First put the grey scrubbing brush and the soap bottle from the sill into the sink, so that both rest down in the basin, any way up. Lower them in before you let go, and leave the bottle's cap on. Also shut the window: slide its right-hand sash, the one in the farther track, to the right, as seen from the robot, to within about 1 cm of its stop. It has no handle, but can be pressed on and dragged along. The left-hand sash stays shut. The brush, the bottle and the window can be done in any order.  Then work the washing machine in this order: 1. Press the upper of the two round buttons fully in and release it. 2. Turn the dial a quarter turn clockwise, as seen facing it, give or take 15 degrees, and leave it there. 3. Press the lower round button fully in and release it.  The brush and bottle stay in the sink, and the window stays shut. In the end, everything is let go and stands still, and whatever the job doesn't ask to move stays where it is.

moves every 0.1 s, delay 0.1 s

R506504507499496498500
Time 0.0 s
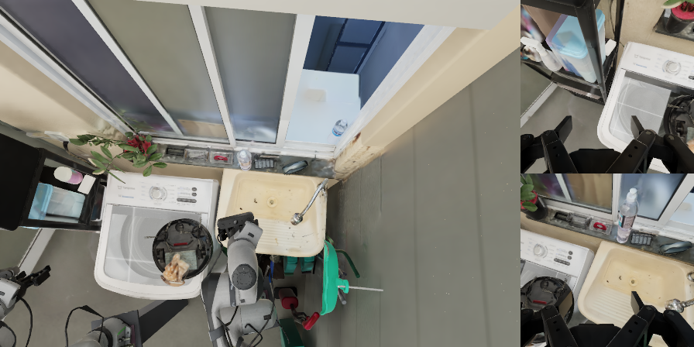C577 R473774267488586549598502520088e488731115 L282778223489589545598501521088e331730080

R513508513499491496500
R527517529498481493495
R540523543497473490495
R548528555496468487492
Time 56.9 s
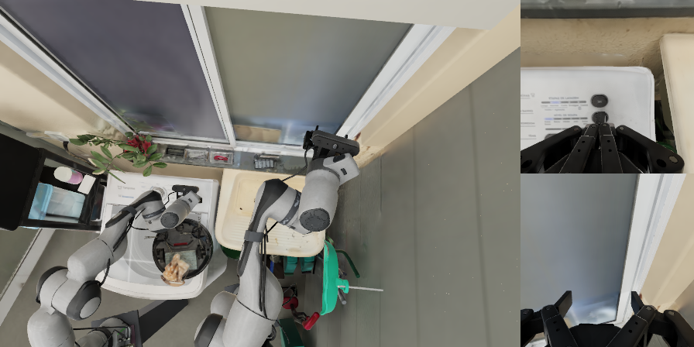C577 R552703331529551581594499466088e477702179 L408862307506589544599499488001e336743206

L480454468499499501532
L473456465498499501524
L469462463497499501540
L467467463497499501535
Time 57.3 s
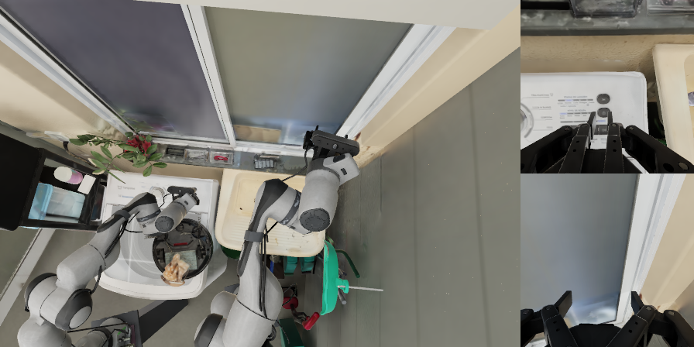C577 R552703331529551581594499466088e477702179 L404850304506588546599499488029e333733201

L468470463497500501540
L469471463497500501539
L473474465497501501540
L476477468497502501533
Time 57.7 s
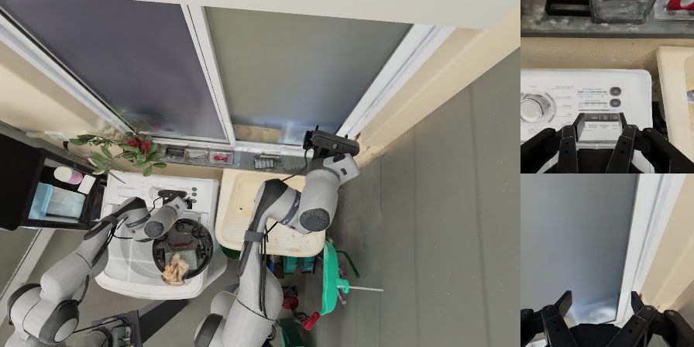C577 R552703331529551581594499466088e477702179 L397843298506589546600499490063e329725194

L482484473497502501525
L487490478497502501516
L491494482497502501507
L494497485497502501500
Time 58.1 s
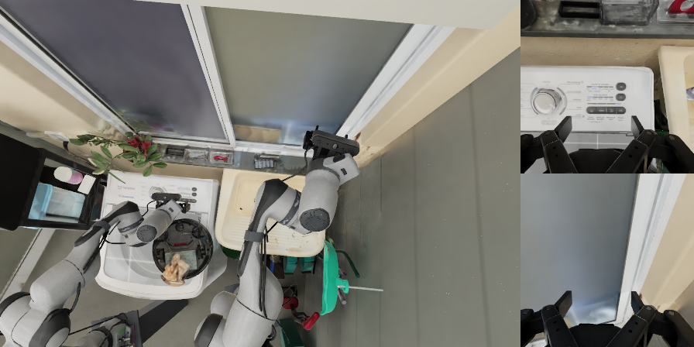C577 R552703331529551581594499466088e477702179 L394840295506589546600499490088e327721190

L495497486497502501500
L495496487498502501500
L495496490
L495496493
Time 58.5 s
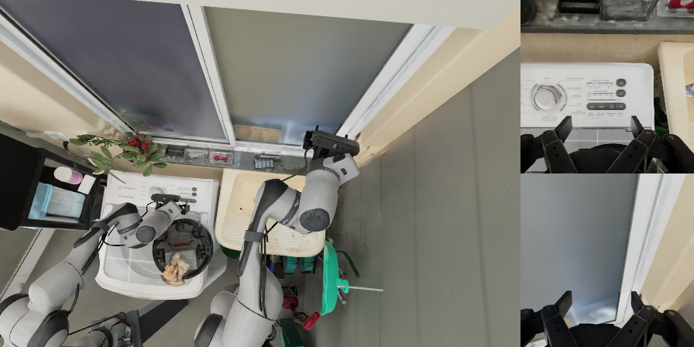C577 R552703331530551581594499466088e477702179 L394840293506589544599499489088e327720189

L497497496
L499499498
hold
L501501501
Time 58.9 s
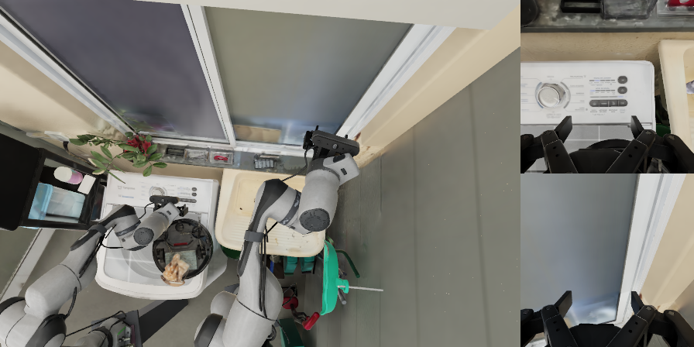C577 R552703331529551581594499466088e477702179 L392838291506590544599500489088e326719187

L501501502
L501501502
L501501502
L501501502
L501501502
L501501502
L501501502
L501501502
L501501502
L501501502
L501501502
L501501502
L501501502
L501501502
L501501502
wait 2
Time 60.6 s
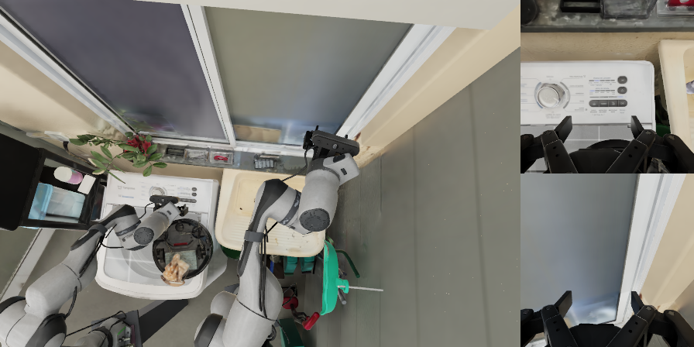C577 R552703331530551581594499466088e477702179 L393839292506590544599499489088e326719188

hold
hold
hold
hold
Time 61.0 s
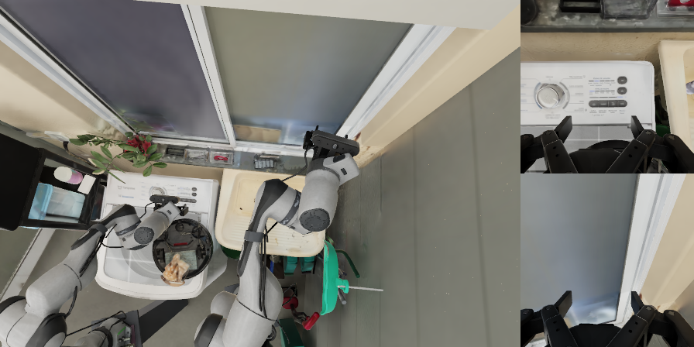C577 R552703331530551581594499466088e477702179 L393839292506590544599499489088e326719188

hold
hold
hold
hold
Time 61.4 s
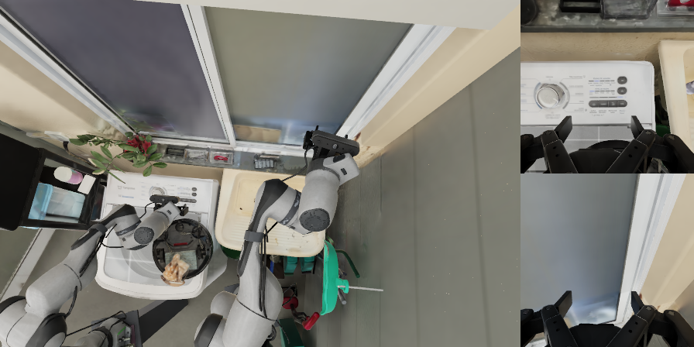C577 R552703331530551581594499466088e477702179 L393839292506590544599499489088e326719188

done
